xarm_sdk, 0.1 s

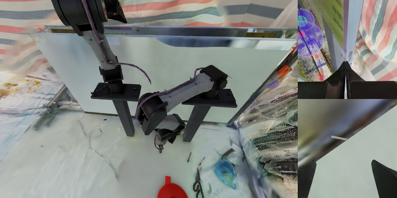R 13 -51 129, 38 30 -87, 38 81 45, 87. L 248 200 696, 49 -18 -85, 87 3 49, 0. Camera -399 -2 892, 64 10 -76, 11 -99 -4
right.set_servo_cartesian([13.3, -51.2, 128.8, 153.0, 11.0, 149.2])
right.set_gripper_position(850)
left.set_servo_cartesian([248.0, 199.5, 696.4, 149.9, 10.0, 86.5])
left.set_gripper_position(0)

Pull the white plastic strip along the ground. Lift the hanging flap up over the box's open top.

right.set_servo_cartesian([29.9, -53.4, 91.4, 156.4, 13.1, 159.5])
left.set_servo_cartesian([248.0, 199.7, 696.5, 149.9, 10.0, 86.5])
